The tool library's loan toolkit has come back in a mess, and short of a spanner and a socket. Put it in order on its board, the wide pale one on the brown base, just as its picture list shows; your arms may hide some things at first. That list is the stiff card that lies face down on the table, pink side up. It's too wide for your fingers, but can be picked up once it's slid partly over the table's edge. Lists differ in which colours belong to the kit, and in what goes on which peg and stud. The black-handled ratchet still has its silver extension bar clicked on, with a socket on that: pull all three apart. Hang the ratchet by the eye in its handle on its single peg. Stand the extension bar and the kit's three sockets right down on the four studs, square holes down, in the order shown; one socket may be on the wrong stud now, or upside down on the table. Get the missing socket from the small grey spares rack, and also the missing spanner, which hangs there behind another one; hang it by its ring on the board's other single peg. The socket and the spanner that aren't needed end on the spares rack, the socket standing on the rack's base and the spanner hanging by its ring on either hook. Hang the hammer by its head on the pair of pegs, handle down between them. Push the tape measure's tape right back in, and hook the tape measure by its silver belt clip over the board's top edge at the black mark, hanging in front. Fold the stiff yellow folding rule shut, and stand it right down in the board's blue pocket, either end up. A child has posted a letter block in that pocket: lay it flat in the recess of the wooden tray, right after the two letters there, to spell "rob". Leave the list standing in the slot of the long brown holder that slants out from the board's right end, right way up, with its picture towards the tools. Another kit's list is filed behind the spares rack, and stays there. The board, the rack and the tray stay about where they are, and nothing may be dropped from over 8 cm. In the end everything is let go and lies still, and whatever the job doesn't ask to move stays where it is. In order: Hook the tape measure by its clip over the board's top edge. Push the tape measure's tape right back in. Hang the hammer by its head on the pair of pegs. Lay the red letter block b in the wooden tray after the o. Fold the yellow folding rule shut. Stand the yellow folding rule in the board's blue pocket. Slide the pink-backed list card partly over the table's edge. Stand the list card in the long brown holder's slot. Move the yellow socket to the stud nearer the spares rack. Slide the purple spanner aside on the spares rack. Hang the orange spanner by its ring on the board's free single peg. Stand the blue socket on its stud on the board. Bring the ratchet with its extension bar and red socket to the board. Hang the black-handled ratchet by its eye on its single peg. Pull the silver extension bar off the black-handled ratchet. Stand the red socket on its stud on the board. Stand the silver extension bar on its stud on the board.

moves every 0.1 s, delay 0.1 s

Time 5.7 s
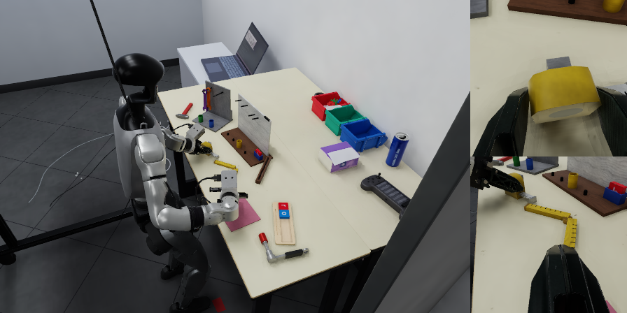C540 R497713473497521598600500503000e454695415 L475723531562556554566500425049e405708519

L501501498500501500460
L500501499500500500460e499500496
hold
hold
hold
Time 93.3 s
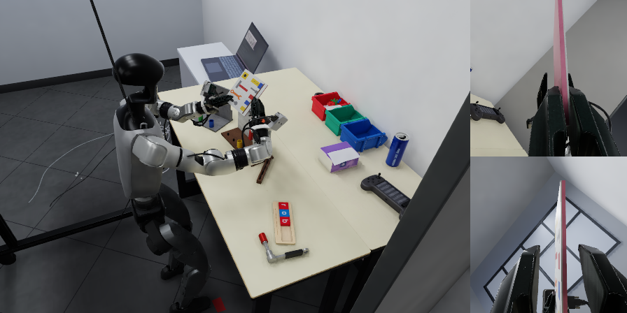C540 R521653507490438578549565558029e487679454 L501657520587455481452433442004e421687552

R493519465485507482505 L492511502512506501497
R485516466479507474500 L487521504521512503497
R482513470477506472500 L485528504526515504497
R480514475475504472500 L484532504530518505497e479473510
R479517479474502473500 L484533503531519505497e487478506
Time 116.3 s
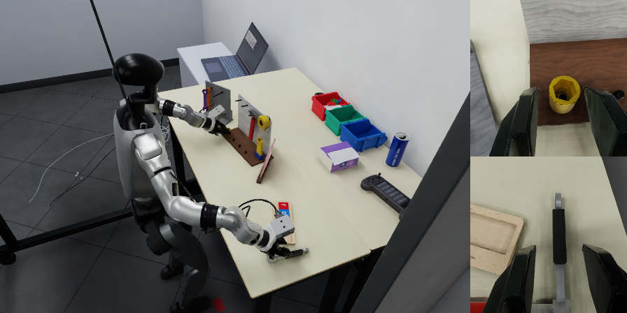C540 R542718406571568520527500404035e468682412 L495720558572558538546501411035e417684554

L476475502501496496500
L473475514502491491500
L468473529505485486500
L467469535509482482500
L469469537512482482500
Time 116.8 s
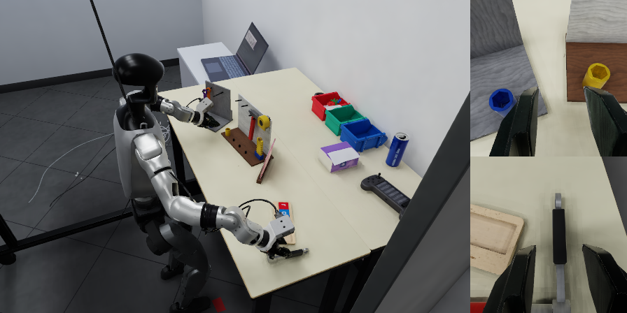C540 R542718406571568520527500404035e468682412 L480712566570549552560501420035e406680555

L472471535512484482500
L476474533512486485500
L477478531511488488500
L482482528510490491500
L484486525509492493500
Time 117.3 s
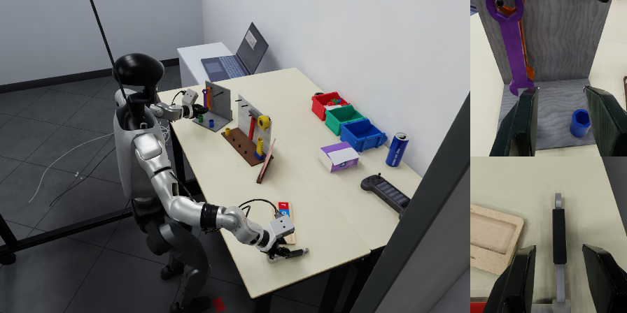C540 R542718406571568520527500404035e468682412 L470704579564528571574499433035e397678553

L488490519507494495500
L490493515505495497500
L494496508503497499500
L496499504
L497500501
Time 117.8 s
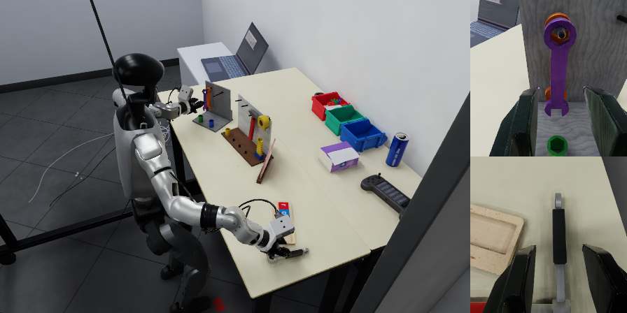C540 R542718406571568520527500404035e468682412 L466701585560519578579499439035e395677552

L498501501
L498501501
hold
hold
hold
hold
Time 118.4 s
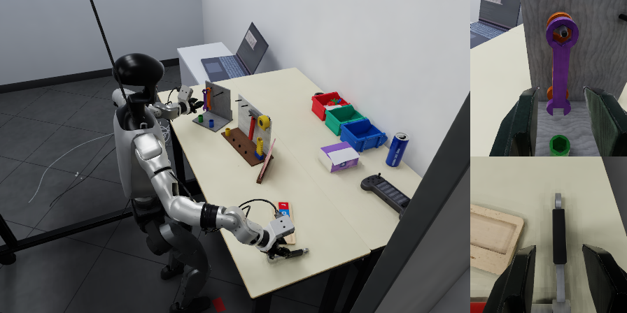C540 R542718406571568520527500404035e468682412 L465701586559519578580500440035e395677552

hold
L503500504
L507501508
L511503513
L512507515
L510508513
L508507511
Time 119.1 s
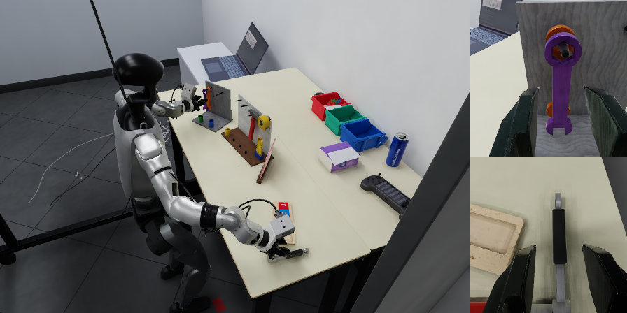C540 R542718406571568520527500404035e468682412 L470700591560516579580500440035e397679553

L504506505
L502505502
L501504500498500500464
L501503499498500500464
L501502499498500500478
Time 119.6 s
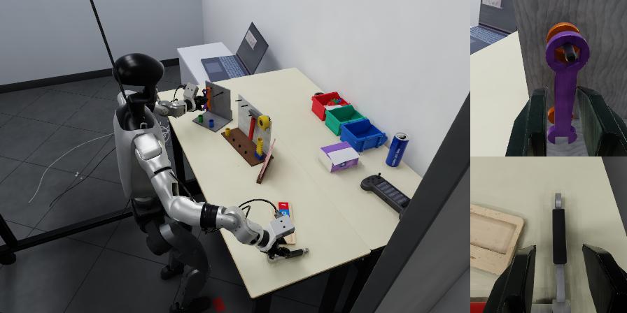C540 R542718406571568520527500404035e468682412 L470702592559517579580501440014e399680553

L501501499498500500487
L501501499498500500487
L500501499499500500487
hold
hold
